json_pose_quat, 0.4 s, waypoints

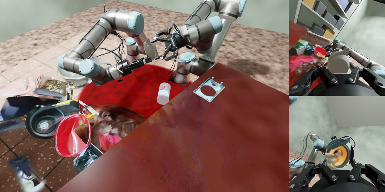R 419 175 414, -60 72 34, 77 43 47, 85. L 402 170 446, 60 -72 -35, -47 -67 58, 80. Camera 957 468 822, -56 -35 -75, -53 85 0
{"right": {"position": [0.419, 0.175, 0.414], "rotation": [0.626, -0.103, -0.567, -0.526], "gripper": 0.085}, "left": {"position": [0.402, 0.170, 0.446], "rotation": [0.398, 0.816, -0.085, 0.411], "gripper": 0.080}}

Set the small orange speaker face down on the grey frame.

{"right": {"position": [0.447, 0.152, 0.376], "rotation": [0.626, -0.102, -0.568, -0.525], "gripper": 0.088}, "left": {"position": [0.400, 0.172, 0.447], "rotation": [0.397, 0.813, -0.089, 0.416], "gripper": 0.040}}
